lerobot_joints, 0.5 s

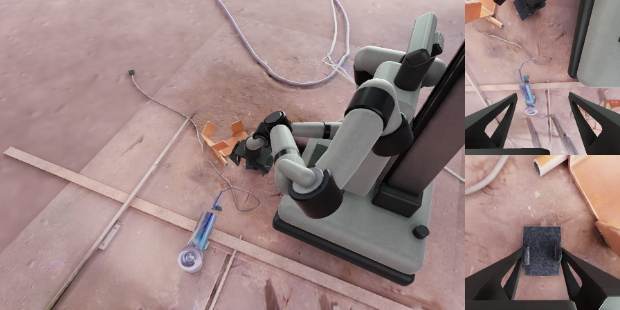R joints 19 7 -25 -108 -16 67 -10, 377 -40 21, 33 18 -93, 44 -90 -1, 61. L joints -55 73 -74 -141 -6 58 -57, 316 176 285, 3 0 -100, -100 1 -3, 89. Camera 100 756 1145, 27 -55 -79, -90 -44 0
{"right_j1.pos": 19.0, "right_j2.pos": 7.1, "right_j3.pos": -24.9, "right_j4.pos": -108.2, "right_j5.pos": -15.9, "right_j6.pos": 66.7, "right_j7.pos": -10.4, "right_grip.pos": 68, "left_j1.pos": -54.5, "left_j2.pos": 72.5, "left_j3.pos": -73.5, "left_j4.pos": -140.8, "left_j5.pos": -6.1, "left_j6.pos": 57.9, "left_j7.pos": -56.8, "left_grip.pos": 99}

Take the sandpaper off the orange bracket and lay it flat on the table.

{"right_j1.pos": 18.8, "right_j2.pos": 6.5, "right_j3.pos": -24.7, "right_j4.pos": -107.2, "right_j5.pos": -16.2, "right_j6.pos": 66.7, "right_j7.pos": -10.0, "right_grip.pos": 60, "left_j1.pos": -54.7, "left_j2.pos": 72.0, "left_j3.pos": -73.5, "left_j4.pos": -140.7, "left_j5.pos": -6.1, "left_j6.pos": 58.3, "left_j7.pos": -57.1, "left_grip.pos": 99}
